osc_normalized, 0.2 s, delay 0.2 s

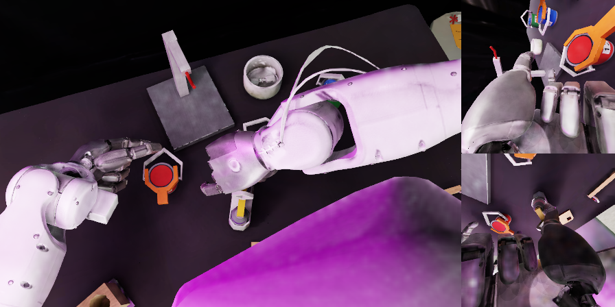R 367 23 131, 26 -4 -97, -17 -98 0, 82, tips -54 -53 195, -52 -153 200, -24 -81 96, -2 -80 90, 17 -88 80. L 467 156 113, -3 -95 -32, 46 27 -85, 47, tips -47 69 189, -46 131 194, -24 86 93, -4 87 86, 15 92 76. Camera 187 88 795, 31 -10 -94, -31 -95 0

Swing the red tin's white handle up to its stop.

[-0.002, -0.002, -0.001, 0.000, 0.000, 0.000, -0.80, 0.000, 0.000, 0.000, 0.000, 0.000, 0.000, 0.000, 0.000, 0.000, 0.000, 0.000, 0.000, 0.000, 0.000, 0.000, 0.034, -0.078, -0.137, 0.267, 0.026, -0.246, -0.06, 0.000, 0.000, 0.000, 0.000, 0.000, 0.000, 0.000, 0.000, 0.000, 0.000, 0.000, 0.000, 0.000, 0.000, 0.000]
